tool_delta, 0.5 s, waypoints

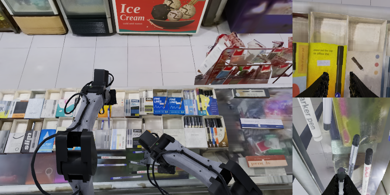R 109 886 169, 23 97 2, 9 -4 99, 8. L -172 854 456, -1 91 40, 100 -2 8, 26. Camera 934, 1 88 48, 100 -1 0

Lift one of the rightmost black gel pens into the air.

R491498466502502501492 L475497514504489498499
